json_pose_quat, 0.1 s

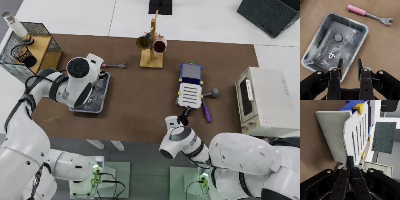R 356 -200 88, 83 -39 -40, 36 -17 92, 0. L 414 319 252, 40 18 -90, 43 -90 0, 30. Camera -40 12 1045, 41 1 -91, 6 -100 1
{"right": {"position": [0.356, -0.200, 0.088], "rotation": [0.464, 0.707, 0.445, 0.295], "gripper": 0.000}, "left": {"position": [0.414, 0.319, 0.252], "rotation": [0.047, -0.950, -0.214, -0.221], "gripper": 0.030}}

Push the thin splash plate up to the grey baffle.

{"right": {"position": [0.379, -0.198, 0.085], "rotation": [0.456, 0.715, 0.447, 0.285]}}
